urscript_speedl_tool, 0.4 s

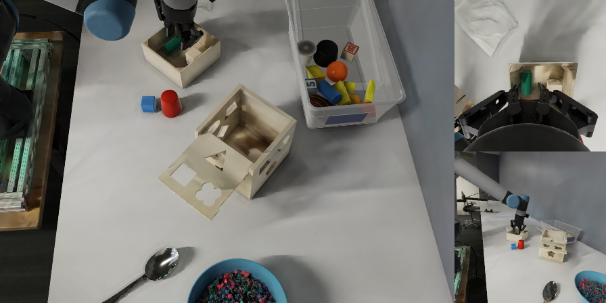R -123 787 703, -14 98 15, 71 20 -68, 40. Camera 841, -1 89 45, 100 1 0

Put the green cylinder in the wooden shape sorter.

speedl(in_tool([0.000, 0.001, 0.012, 0.00, 0.00, 0.00]), a=5)
rq_move(135)
